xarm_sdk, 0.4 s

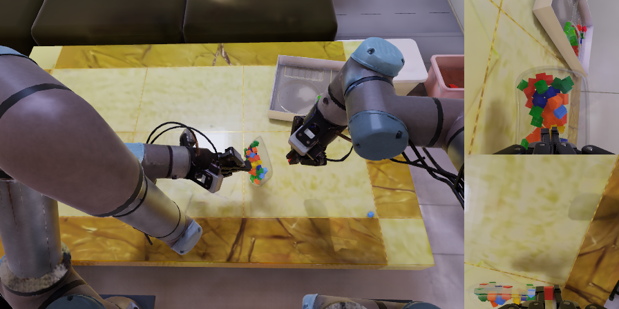R 365 -111 184, -9 34 -94, -96 -28 -1, 11. L 385 1 106, 21 -84 -50, 12 -49 86, 4. Camera 1 -1 857, 49 5 -87, 2 -100 -4
right.set_servo_cartesian([365.5, -110.6, 184.3, -179.5, 20.6, -73.8])
right.set_gripper_position(105)
left.set_servo_cartesian([384.6, 0.7, 105.7, 120.3, -0.1, 13.8])
left.set_gripper_position(34)

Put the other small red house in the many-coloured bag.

right.set_servo_cartesian([402.1, -43.1, 177.2, -180.4, 23.7, -77.4])
right.set_gripper_position(0)
left.set_servo_cartesian([384.7, 0.8, 105.8, 120.3, -0.1, 13.8])
left.set_gripper_position(0)
